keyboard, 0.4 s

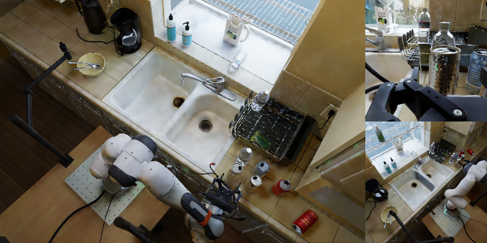R 261 1273 324, 50 4 87, 87 0 -50, 88. Camera 1410, 1 89 45, 100 -1 0

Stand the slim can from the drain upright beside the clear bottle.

> a21 r56 s38
